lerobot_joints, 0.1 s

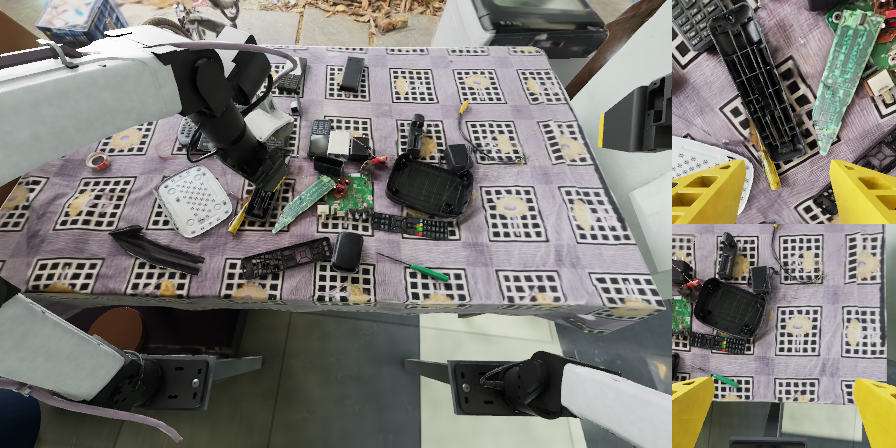R joints -14 77 97 -83 -6 -12, 275 -358 309, 46 0 -89, 0 -100 0, 94. L joints -26 107 88 -60 1 8, 353 141 116, 16 -8 -98, -56 -83 -3, 55. Camera 54 -5 542, 42 0 -91, 2 -100 0
{"right_j1.pos": -13.5, "right_j2.pos": 77.3, "right_j3.pos": 97.1, "right_j4.pos": -83.4, "right_j5.pos": -5.8, "right_j6.pos": -11.6, "right_grip.pos": 100, "left_j1.pos": -25.7, "left_j2.pos": 107.2, "left_j3.pos": 87.7, "left_j4.pos": -60.5, "left_j5.pos": 0.6, "left_j6.pos": 8.4, "left_grip.pos": 58}

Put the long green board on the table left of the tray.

{"right_j1.pos": -13.5, "right_j2.pos": 77.3, "right_j3.pos": 97.1, "right_j4.pos": -83.4, "right_j5.pos": -5.8, "right_j6.pos": -11.6, "right_grip.pos": 100, "left_j1.pos": -28.9, "left_j2.pos": 114.5, "left_j3.pos": 94.0, "left_j4.pos": -59.1, "left_j5.pos": 1.2, "left_j6.pos": 10.9, "left_grip.pos": 57}
